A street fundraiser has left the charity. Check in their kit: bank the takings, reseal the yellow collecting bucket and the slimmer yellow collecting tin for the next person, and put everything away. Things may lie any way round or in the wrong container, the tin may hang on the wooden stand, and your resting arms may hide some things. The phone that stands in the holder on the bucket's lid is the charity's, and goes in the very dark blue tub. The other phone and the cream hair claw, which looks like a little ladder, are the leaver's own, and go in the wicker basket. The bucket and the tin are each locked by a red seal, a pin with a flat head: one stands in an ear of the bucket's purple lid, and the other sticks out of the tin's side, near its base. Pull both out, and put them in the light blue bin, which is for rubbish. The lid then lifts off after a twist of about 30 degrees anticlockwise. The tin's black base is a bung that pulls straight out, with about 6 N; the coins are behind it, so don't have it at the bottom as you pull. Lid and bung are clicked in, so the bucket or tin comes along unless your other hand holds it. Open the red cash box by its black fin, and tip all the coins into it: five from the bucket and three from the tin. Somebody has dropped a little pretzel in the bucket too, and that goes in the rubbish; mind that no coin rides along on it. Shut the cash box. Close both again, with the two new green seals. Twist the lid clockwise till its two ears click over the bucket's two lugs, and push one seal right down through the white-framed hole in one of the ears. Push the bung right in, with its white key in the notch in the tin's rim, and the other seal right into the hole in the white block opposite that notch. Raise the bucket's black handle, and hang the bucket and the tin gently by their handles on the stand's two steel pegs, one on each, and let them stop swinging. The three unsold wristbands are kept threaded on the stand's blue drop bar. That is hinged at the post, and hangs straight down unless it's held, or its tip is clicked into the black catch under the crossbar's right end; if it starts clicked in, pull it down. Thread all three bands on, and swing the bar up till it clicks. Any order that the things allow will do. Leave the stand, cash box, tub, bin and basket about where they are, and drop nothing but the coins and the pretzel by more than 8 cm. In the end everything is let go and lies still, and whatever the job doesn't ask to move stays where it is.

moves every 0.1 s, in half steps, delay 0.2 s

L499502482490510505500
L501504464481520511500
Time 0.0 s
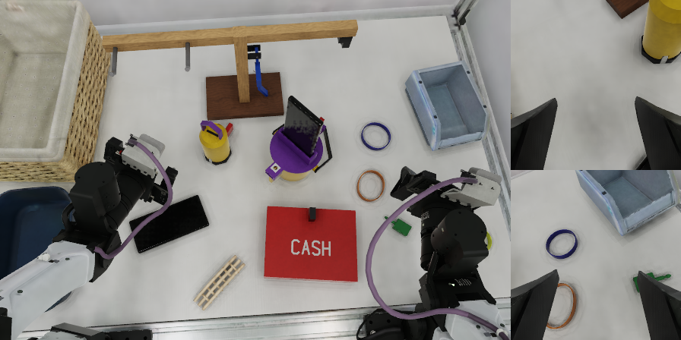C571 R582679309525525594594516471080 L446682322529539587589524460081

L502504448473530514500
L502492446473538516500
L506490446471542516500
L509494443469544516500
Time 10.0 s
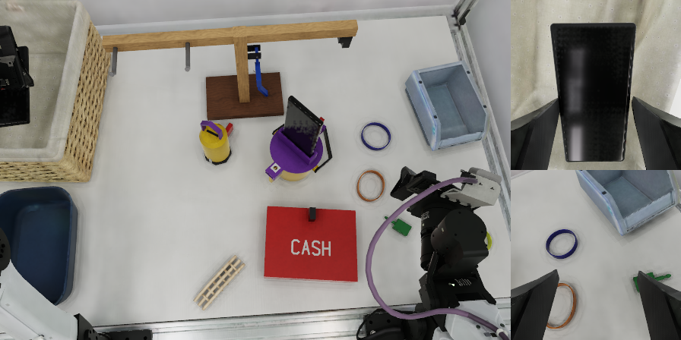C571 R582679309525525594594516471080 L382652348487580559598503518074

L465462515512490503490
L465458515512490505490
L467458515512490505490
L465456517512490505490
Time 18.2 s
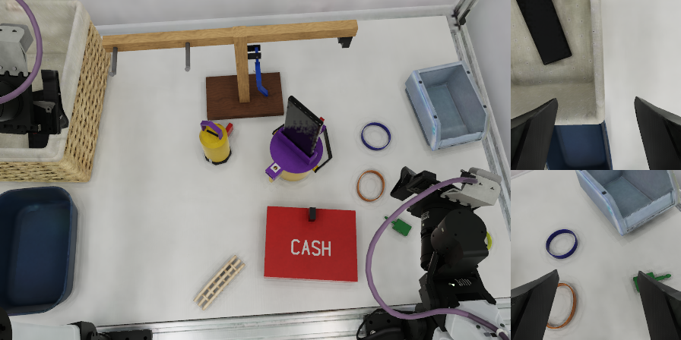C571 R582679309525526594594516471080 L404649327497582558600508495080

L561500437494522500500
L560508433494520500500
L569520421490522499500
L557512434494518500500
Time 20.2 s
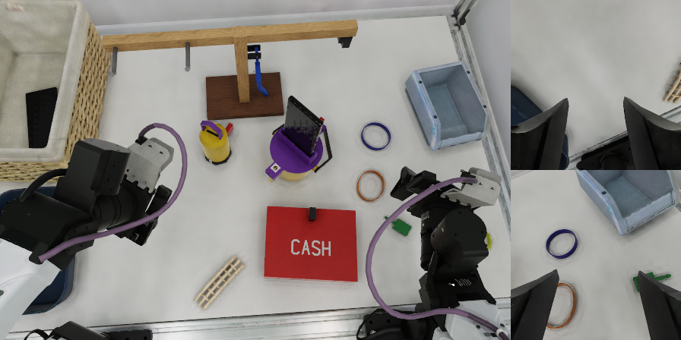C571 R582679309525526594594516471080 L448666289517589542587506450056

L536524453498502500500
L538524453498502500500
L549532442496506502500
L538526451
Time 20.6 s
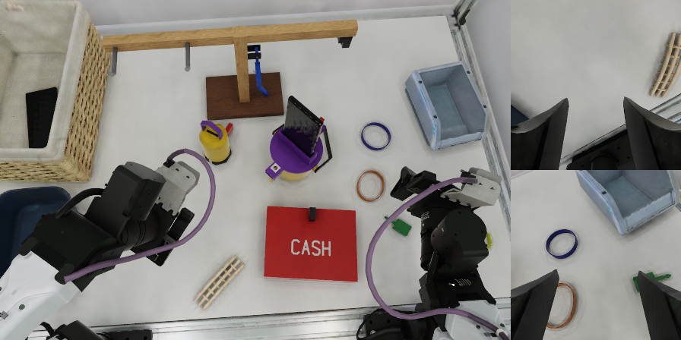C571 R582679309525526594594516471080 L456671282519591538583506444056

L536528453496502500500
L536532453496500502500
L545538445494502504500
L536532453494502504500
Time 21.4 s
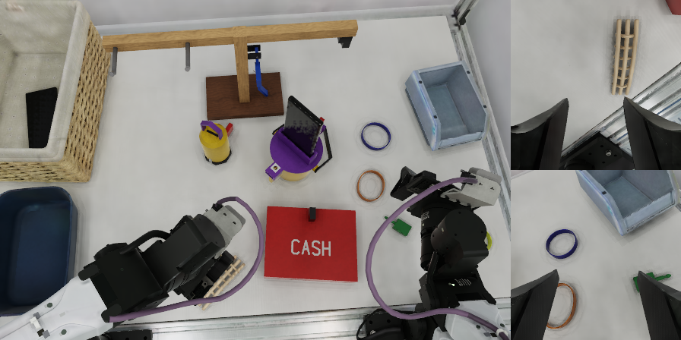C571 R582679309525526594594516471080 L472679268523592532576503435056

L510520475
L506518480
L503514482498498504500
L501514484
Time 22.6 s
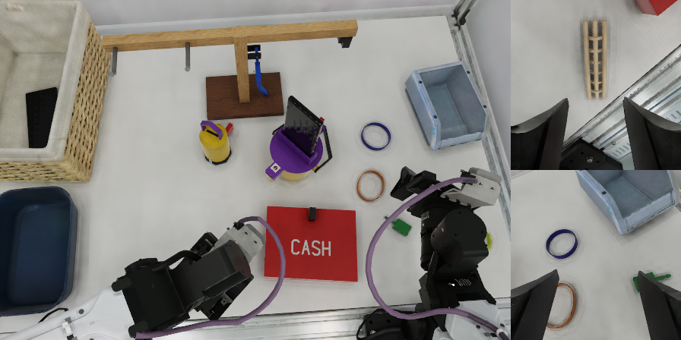C571 R582679309525526594594516471080 L479683261525593529573502432056

L487506493
L490504495
L492502495
L492500497
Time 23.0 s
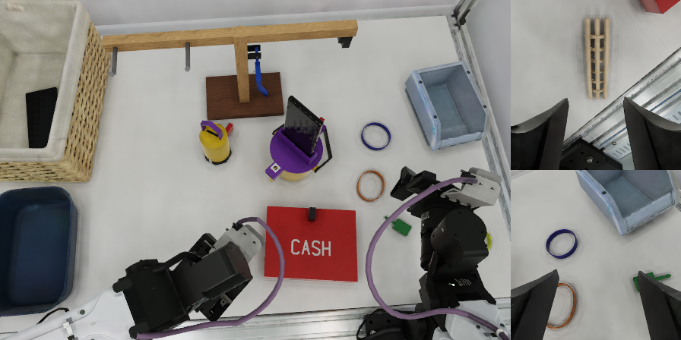C571 R582679309525526594594516471080 L479684261523593529574503433056

L492500497
L494500498
hold
hold
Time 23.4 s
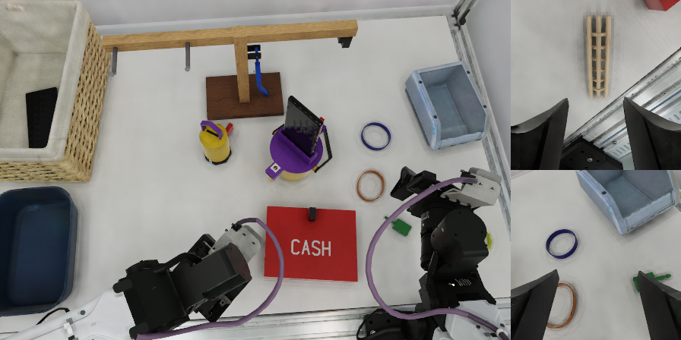C571 R582679309525526594594516471080 L478684261522593529574503433056

hold
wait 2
L508520505
L515542511498502498500
L521556516
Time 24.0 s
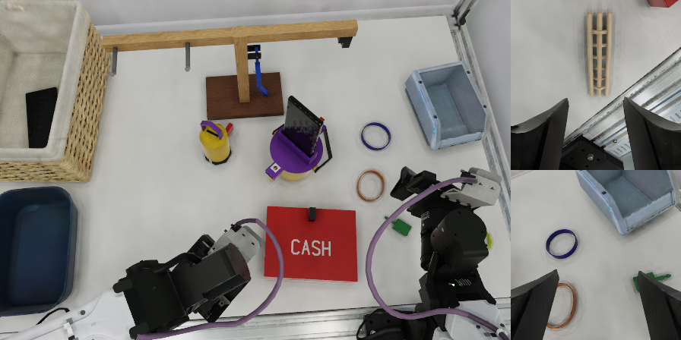C571 R582679309525526594594516471080 L477684261521593529574504433056

L529556518
L534546521501502490500
L534534523503502488500
L530526523503502488500
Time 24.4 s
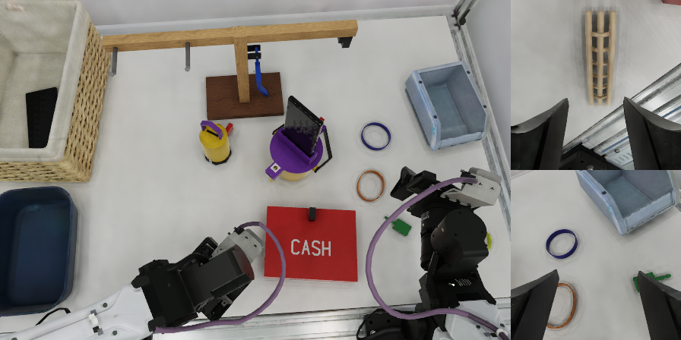C571 R582679309525526594594516471080 L477692261518594527574505433056

L526522520503502490500
L523518518501502492500
L521518516500502494500
L517520515
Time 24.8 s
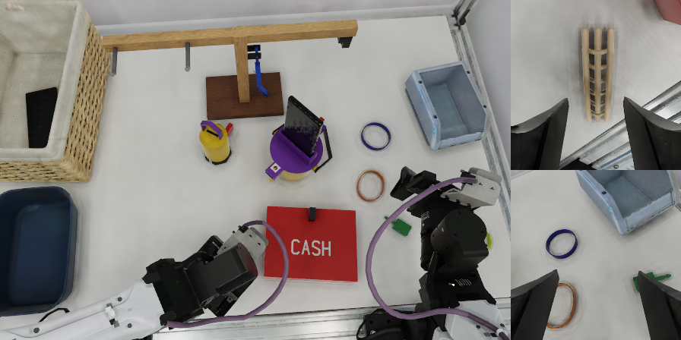C571 R582679309525526594594516471080 L480696262520594529574504433056

L515518513
L513516511
L513512511
L513510511
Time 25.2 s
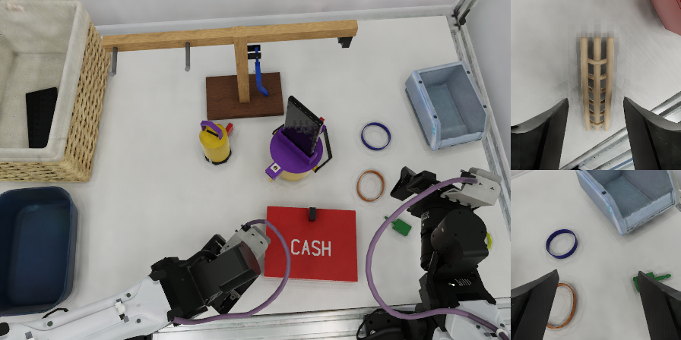C571 R582679309525526594594516471080 L481699263520594529575504434056

L511508509
L509506509
L507504509
L507504507
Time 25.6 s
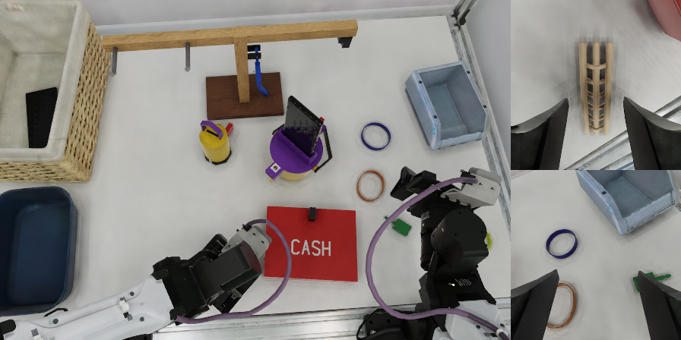C571 R582679309525526594594516471080 L481699264521593529575504434056

L507504507
L508504505
L506502502
L504500500
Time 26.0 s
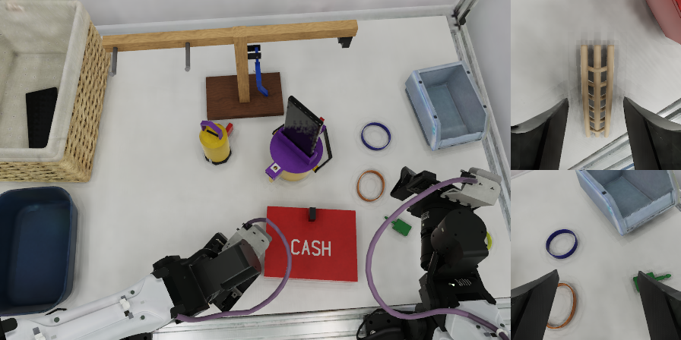C571 R582679309525526594594516471080 L482700264521593529575504433056

L502500500
hold
hold
hold
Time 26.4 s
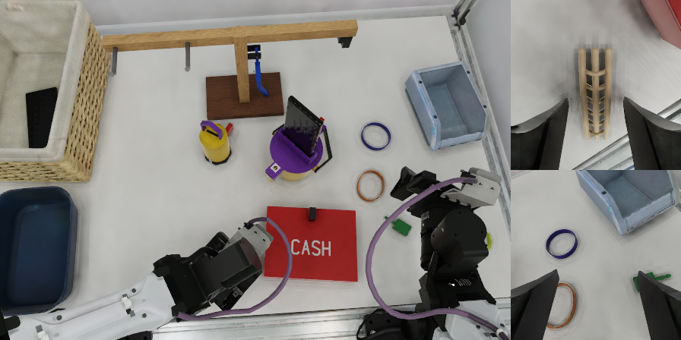C571 R582679309525526594594516471080 L482700265523593529574503433056

hold
L498500500500500500460
L500500500500500500460
L500500500500500500460
L500500500500500500471
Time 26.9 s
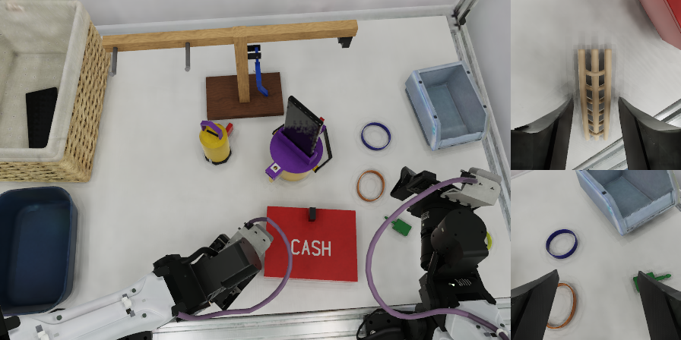C571 R582679309525526594594516471080 L482700265523593529574503433038

L500500500500500500471
L500500500500500500471
L494468505500498500490
L487436511500496500490
L459412535502484500490
L441392559506476496490
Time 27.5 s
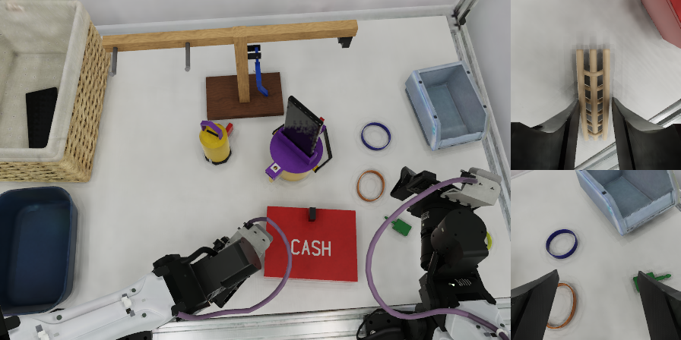C571 R582679309525526594594516471080 L482700265522593528574503433030

L420394574508468497490
L404404573506468500490
L400412566504470504490
L401412564504470504490
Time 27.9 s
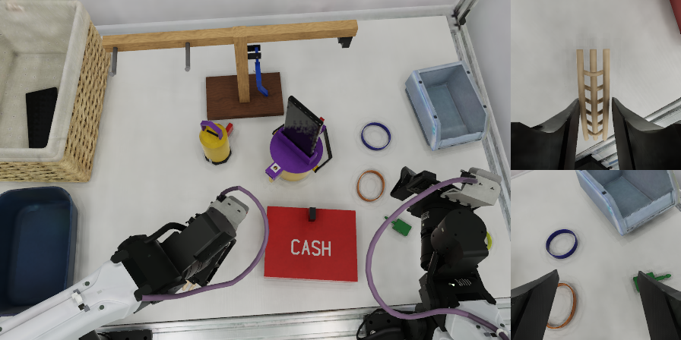C571 R582679309525526594594516471080 L472687274520592534584503445030

L413418555504474502490
L424424546504480500490
L435430539504484500490
L460446523502492500490
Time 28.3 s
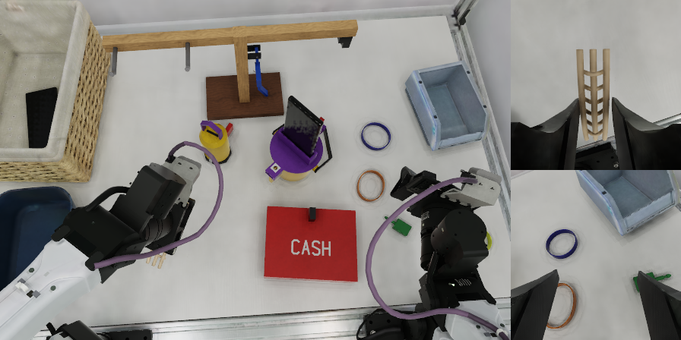C571 R582679309525526594594516471080 L456677285511591539593505464030

L460446525504490498490
L456446529504488498490
L440438541506482498490
L457448533506486498490
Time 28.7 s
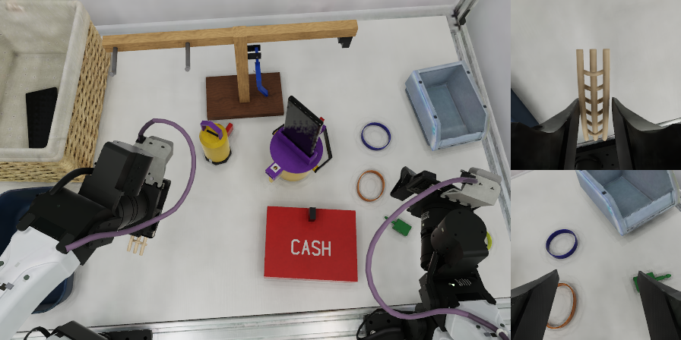C571 R582679309525526594594516471080 L448671290507591540596506472030

L459452533504488498490
L455458533500486500490
L440450543502480500490
L457456535504486498490
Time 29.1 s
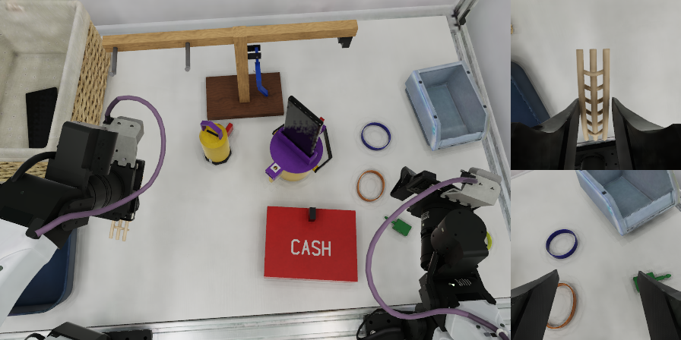C571 R582679309525526594594516471080 L440665296503590544598506482030

L457456533504488498490
L455458533502486498490
L440450545504482498490
L457460537504486498490
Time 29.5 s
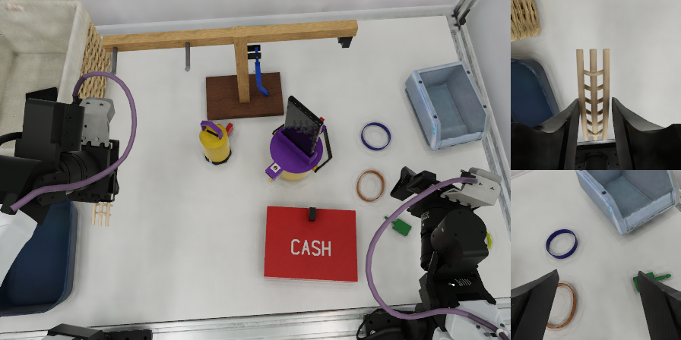C571 R582679309525526594594516471080 L432661301498590545599506491030

L457462535504486498490
L457462537504486498490
L440456549504480498490
L455462538504484500490
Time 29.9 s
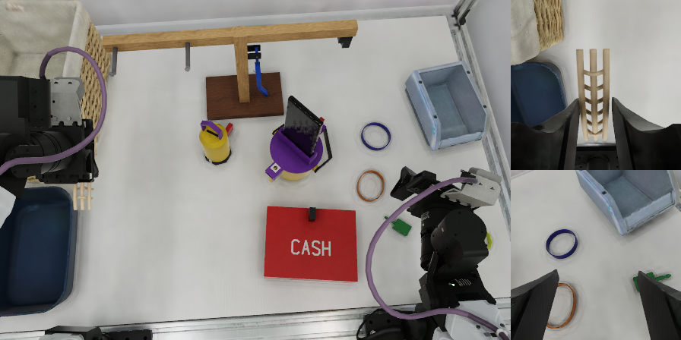C571 R582679309525526594594516471080 L422656307494589545600506503030

L455466537504484498490
L455468537504484498490
L438462549506478498490
L429464560506474498490
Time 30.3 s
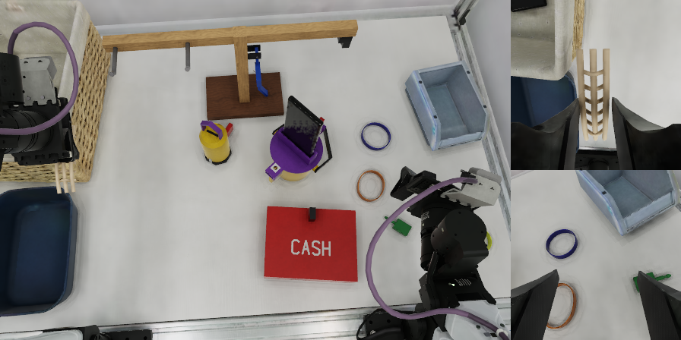C571 R582679309525526594594516471080 L415653313490589545599506511030

L433470561506474498490
L435472559506474498490
L457478539504480498490
L455478538506478498490
